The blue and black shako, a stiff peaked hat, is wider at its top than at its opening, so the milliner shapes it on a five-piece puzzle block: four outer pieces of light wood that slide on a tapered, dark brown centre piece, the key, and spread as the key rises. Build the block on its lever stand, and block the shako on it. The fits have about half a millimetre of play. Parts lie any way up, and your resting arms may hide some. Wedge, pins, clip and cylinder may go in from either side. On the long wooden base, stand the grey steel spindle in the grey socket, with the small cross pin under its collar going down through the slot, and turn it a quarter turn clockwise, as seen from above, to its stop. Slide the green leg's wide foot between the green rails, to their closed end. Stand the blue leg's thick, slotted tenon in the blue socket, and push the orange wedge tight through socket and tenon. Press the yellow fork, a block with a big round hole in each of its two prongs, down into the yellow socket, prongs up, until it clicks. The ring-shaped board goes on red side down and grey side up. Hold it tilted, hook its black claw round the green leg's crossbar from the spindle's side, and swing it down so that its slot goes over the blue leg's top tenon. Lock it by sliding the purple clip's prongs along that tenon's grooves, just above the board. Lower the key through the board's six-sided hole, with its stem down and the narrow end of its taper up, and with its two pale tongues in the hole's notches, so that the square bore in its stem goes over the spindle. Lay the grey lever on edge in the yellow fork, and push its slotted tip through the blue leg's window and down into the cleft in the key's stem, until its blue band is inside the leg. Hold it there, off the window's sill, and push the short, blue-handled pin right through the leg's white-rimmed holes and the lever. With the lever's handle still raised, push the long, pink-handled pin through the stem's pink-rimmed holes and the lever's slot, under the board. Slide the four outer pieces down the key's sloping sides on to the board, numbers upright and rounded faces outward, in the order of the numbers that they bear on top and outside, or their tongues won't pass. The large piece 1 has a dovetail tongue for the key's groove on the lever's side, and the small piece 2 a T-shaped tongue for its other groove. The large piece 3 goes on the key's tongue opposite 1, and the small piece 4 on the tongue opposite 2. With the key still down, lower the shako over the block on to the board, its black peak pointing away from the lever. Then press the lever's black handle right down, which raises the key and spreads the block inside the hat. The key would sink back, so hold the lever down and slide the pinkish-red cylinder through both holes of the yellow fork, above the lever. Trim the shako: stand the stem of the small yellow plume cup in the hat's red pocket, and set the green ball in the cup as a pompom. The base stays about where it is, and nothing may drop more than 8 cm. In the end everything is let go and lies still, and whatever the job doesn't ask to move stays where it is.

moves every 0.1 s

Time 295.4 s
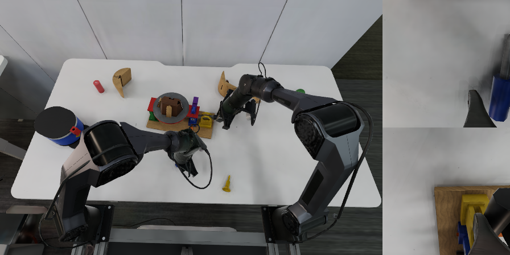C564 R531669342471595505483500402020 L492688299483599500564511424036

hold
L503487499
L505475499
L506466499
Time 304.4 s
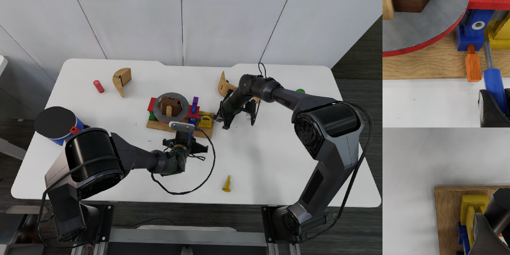C564 R531669342471595505483500402020 L503675322522572566597489480016

L498499512502497501490
L498498512
L498498509
L497499506
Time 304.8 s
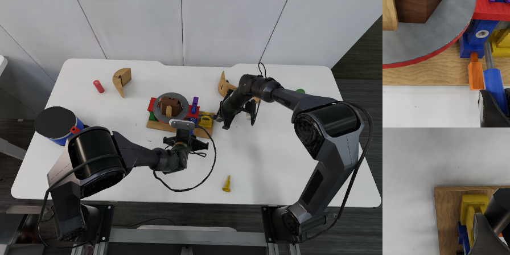C564 R531669342471595505483500402020 L503674324520571568598489482016

L498500504
L498500503
L498500503
L498500503
L498500503
L499500502
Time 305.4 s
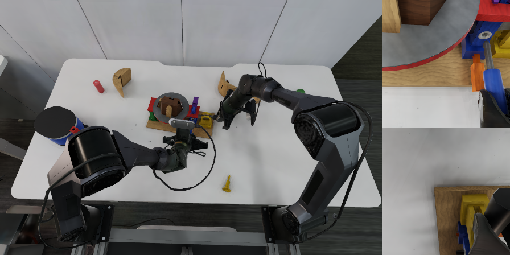C564 R531669342471595505483500402020 L502674325519571568598490483016

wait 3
L501499501
L501499502
L501499503
L501499503
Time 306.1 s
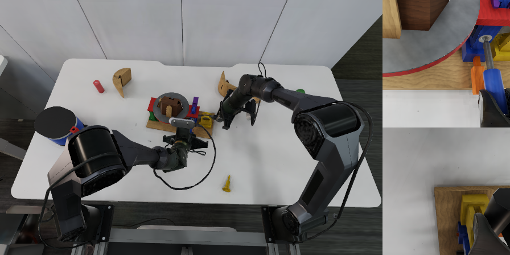C564 R531669342471595505483500402020 L502674326519571568598490482016

hold
hold
hold
L500502499
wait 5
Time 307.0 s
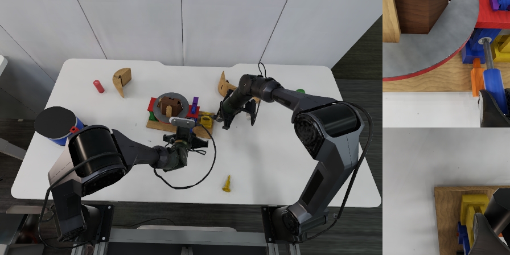C564 R531669342471595505483500402020 L502674326519571568598490482016

hold
L500500501
L500500502
L501500503
L501500503
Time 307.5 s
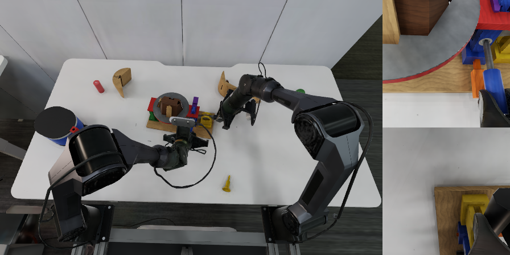C564 R531669342471595505483500402020 L503674327520571568598490482016

L501500503
L500501502
L500501503
L500500503
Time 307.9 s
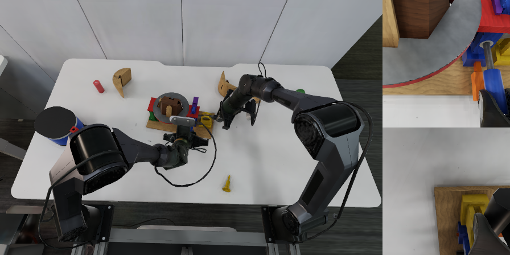C564 R531669342471595505483500402020 L503674328519571568598490483016

L501499504
L501500504
L501500502
hold
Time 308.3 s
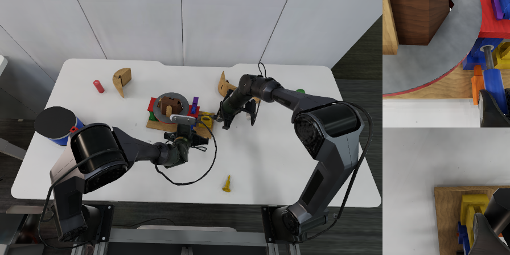C564 R531669342471595505483500402020 L503674329519571568598490483016

hold
hold
hold
hold
L500500501
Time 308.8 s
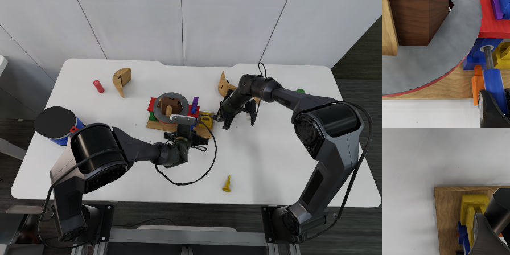C564 R531669342471595505483500402020 L503674329519571568598490482016

L500500502
L501500503
L501500503
L501500503
L500500502
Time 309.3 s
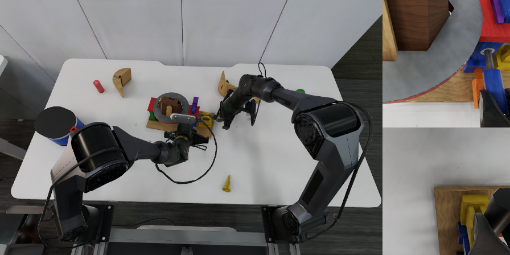C564 R531669342471595505483500402020 L503674330519571568598490482016

L500500502
L500500502
L501500503
L501500503
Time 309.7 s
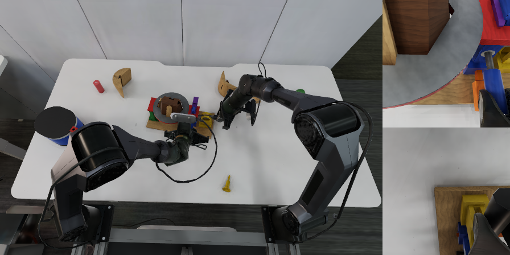C564 R531669342471596505483500402020 L503674331519571568598490482016

L501500503
L501500503
hold
hold
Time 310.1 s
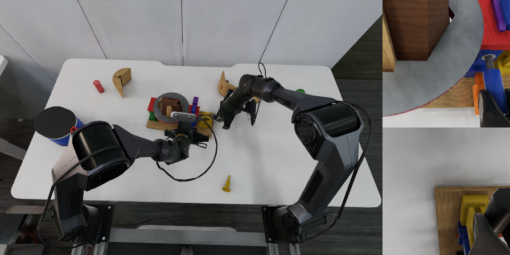C564 R531669342471596505483500402020 L503674332519571568598490482016

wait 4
L500500501
hold
L500500502
L501500503
L501500504
L501500504
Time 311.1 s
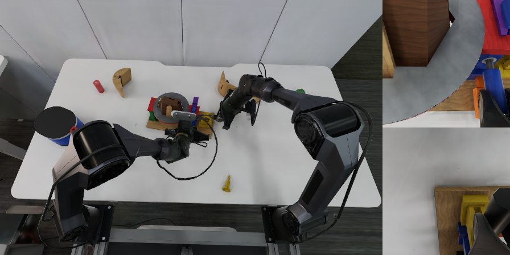C564 R531669342471596505483500402020 L504674333519571568598490482016

L501500505
L501500507
L501500505
L501500506
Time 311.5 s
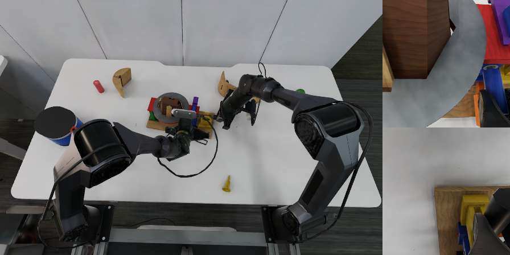C564 R531669342471596505483500402020 L504674335519571568598490482016

L501499507
L501499505
L501500502
hold
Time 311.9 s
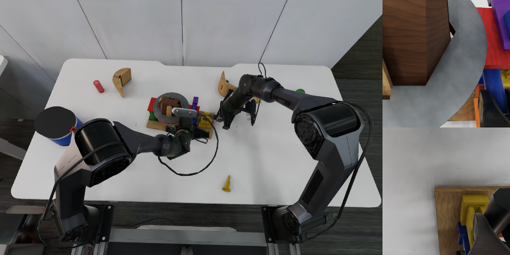C564 R531669342471596505483500402020 L504674336519571568598490482016

L501499502
hold
hold
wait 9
L501500502500500499514
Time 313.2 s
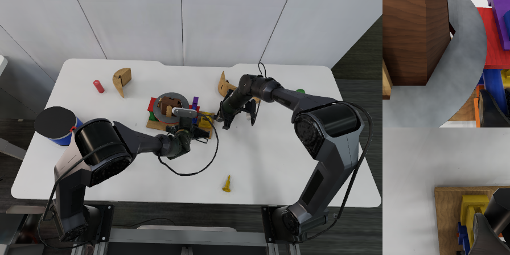C564 R531669342471596505483500402020 L504674336519571568598490482017

L501500502500500499511
L501500501500500499508
L499500499
L499501498
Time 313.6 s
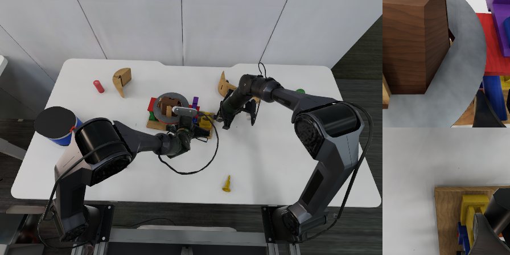C564 R531669342471596505483500402020 L505674337520571568598490482026

L499501498
L498501498
L498501499
L498501499
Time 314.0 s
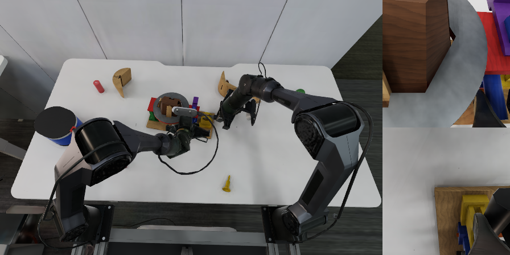C564 R531669342471596505483500402020 L504674336520571568598490482026

hold
hold
hold
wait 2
L498492492
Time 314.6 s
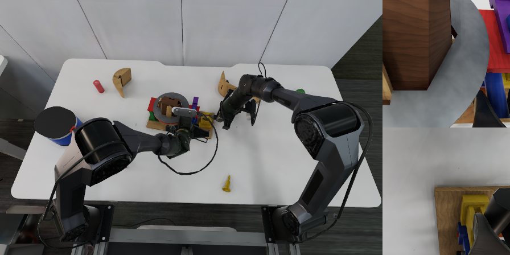C564 R531669342471596505483500402020 L504674336520571568598490482026

L497484485
L495478477501501500500
L495475474501502500500
L488482470500501501500
